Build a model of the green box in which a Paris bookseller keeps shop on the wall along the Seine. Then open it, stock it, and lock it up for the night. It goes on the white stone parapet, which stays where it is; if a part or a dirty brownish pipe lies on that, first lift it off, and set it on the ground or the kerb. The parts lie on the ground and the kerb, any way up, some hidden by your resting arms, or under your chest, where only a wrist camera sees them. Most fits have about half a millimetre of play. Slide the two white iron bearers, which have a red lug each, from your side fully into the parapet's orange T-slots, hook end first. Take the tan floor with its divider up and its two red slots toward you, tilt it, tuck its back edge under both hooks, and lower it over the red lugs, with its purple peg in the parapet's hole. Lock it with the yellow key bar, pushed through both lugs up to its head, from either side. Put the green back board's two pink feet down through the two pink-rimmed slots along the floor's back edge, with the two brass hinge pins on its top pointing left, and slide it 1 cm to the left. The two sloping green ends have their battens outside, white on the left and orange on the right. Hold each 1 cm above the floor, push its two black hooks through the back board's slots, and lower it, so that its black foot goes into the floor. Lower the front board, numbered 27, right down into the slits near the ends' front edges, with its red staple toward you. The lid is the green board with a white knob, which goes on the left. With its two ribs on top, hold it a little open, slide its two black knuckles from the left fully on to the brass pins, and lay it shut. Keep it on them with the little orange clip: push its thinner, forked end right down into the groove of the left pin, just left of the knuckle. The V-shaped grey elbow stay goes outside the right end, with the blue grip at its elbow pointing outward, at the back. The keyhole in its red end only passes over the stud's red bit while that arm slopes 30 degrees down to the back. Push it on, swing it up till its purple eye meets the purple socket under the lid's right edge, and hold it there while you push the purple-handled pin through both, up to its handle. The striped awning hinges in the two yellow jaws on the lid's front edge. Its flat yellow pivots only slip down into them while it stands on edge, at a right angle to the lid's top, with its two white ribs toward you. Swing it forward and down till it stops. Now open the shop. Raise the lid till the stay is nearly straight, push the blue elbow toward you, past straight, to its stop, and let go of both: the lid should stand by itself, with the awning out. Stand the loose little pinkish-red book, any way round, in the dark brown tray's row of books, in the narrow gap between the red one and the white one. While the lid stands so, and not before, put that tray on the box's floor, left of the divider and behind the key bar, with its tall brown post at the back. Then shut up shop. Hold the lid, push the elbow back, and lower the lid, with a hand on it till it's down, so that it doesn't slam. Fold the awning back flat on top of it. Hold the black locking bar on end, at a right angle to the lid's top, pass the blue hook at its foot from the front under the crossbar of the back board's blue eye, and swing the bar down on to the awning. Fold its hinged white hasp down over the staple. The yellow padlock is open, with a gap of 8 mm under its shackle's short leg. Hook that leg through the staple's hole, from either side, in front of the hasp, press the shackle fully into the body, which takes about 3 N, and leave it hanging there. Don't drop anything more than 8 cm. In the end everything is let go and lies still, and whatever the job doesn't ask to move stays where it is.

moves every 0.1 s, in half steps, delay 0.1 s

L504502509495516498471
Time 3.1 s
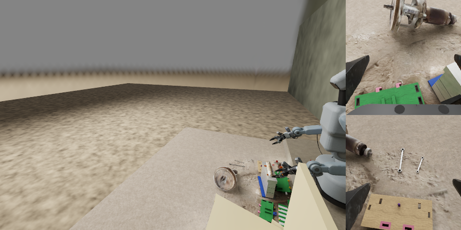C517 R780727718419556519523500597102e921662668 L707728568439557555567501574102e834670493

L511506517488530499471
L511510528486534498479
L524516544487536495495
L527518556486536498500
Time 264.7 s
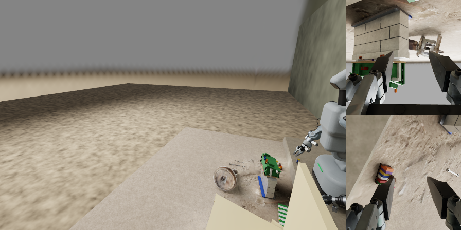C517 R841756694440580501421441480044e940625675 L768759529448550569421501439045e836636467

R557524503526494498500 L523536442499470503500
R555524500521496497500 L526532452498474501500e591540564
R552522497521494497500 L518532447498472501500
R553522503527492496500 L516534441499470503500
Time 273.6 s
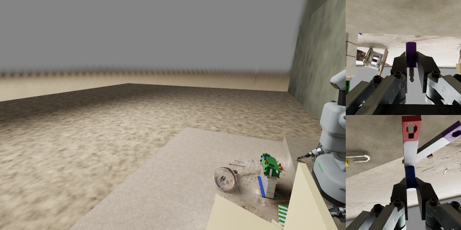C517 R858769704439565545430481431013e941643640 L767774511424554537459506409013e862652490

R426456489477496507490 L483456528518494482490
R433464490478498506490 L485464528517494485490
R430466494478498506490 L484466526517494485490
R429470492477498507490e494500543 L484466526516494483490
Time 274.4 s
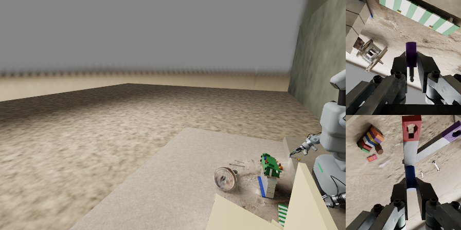C517 R831756700432572518434452442013e940641654 L762761521436563544476537410013e862640481

R449482500489498505490 L486476518510498493490
R451488500487498504490 L486480518509498491490
R437490495479500503490 L489480523513494485490
R424484499478498506490 L479470530515494486490
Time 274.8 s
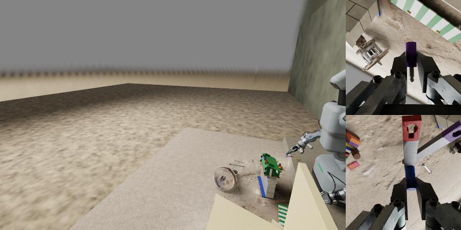C517 R819753698430571508436443449013e937646659 L760757525440565547483547414013e861638479

R450490498487498506490e479518530 L487480520511496490490
R453494499488500503490e477518531 L486480518509496491490
R441498489479498503490 L487480524513494485490
R423488493478498506490 L480472532514494484490e482498486
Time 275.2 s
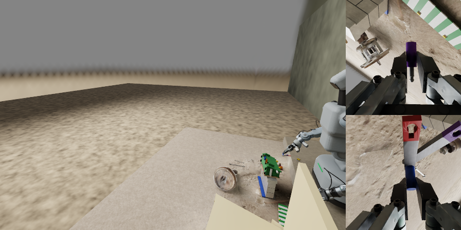C517 R808751697428569499438435456013e932651665 L758754530445566550493556418013e860637478

R453494500488500503490 L483480520509498491490e486498489
R451498495487498504490e469514537 L486482522509498491490
R438502488479498503490e458518551 L486480527515494486490
R427498491478498506490 L479472535517494485490
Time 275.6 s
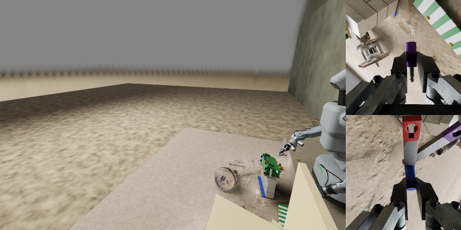C517 R796750696426566489441428465013e925656671 L756750535450567554502564423013e857637477

R455498495487498504490 L483482520509496491490
R455502495486500503490e464510540 L484482521509496491490
R438502488479498503490e450512549 L486482527513494485490
R426502489480496505490 L478474533515494486490
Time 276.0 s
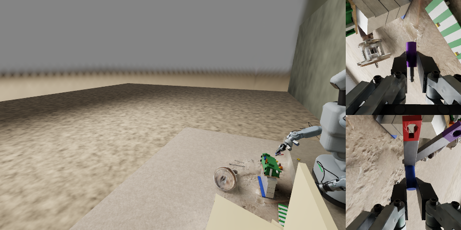C517 R783749693424561479444421476013e916660679 L753747541455567559514570430013e855639476

R454504493488498503490 L484482521510496493490
R454506491486500503490e459508534 L485484520509496491490e474496484
R441508484478500504490e443510543 L486484527514494484490e462494476
R429506486478498504490 L487480533516496483490
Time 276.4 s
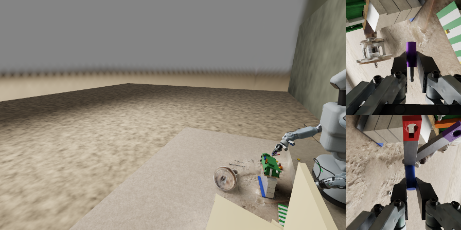C517 R773749691422556472446417484013e907664684 L750744545457566562522574437013e852641475

R431510482476498505490 L488482535516494483490
R429510481474498506490e422524522 L484482532516492483490e460498482
R434512483476500505490e425514530 L484480530514494484490e449488474
R438518481478498504490 L490486529514496482490
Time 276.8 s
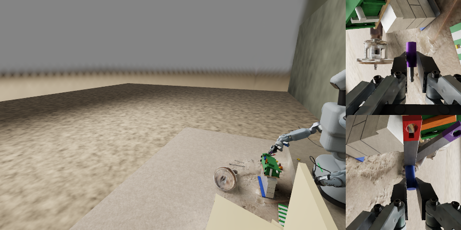C517 R759750687420546461450414499013e892669688 L748740551462563568536578448013e844641472

R436520473475498503490 L489486532517494480490
R442516477478500504490e421510516 L486488527516494483490e456494483
R455518480484500503490e433496526 L485486528518492482490e446488480
R471534472489498501490 L489486532522490476490
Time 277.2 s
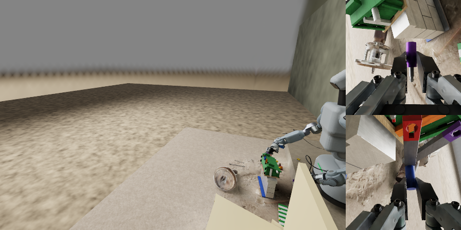C517 R747752682419536454453413514013e877673690 L745736558467559574549578460013e836641469

R480536468494498501490 L489486532523490473490
R487536469e466500503 L486486531523490473490e452500492
R494520487e479490517 L485486528523490473490e446496491
R502508495 L490490525521490474490
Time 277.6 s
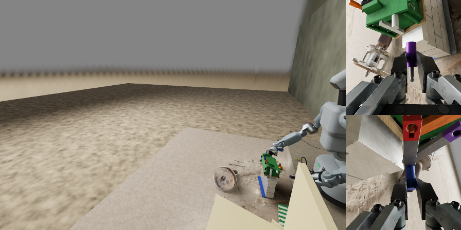C517 R743758676419533452454413517013e869673691 L742732565471551581567571479013e827641468

L493492521523490473490
L494490519523490473490
R496498497e492486520 L492492511524490475490e469502500
Re489482523 L496492511524490475490e470502499
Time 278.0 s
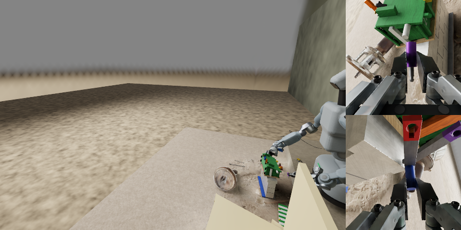C517 R744759676419534452453413517013e868672692 L741729569474541587581559496013e821642468

L499500503521490474490
L500496500523490473490
L501498493523490473490
Re493486517 L504498489523490473490
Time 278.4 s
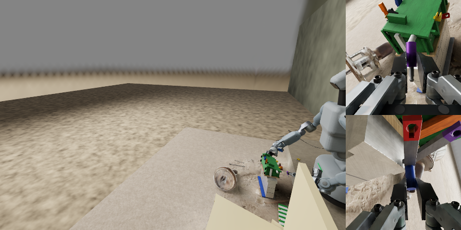C517 R744759676420534451453413517013e867670695 L740727570474531592591541512013e817644468

Re490484520 L507500483523488473490e512518510
R504504498 L508502480520490477490e524524513
R501502497 L502502486513492485490
L496500487509494491490
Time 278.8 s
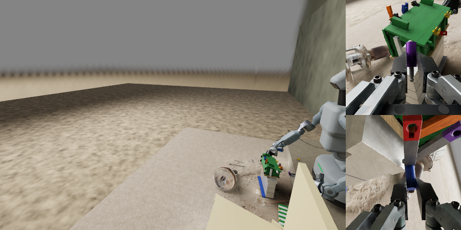C517 R743759676419534451453413517013e866668697 L742727568472521594595521523013e819646470

L500498487509496491490e527522514
Re492488515 L506502486508496489490e538528519
Re490484516 L498498483511492490490
R504504500 L498498483509494491490
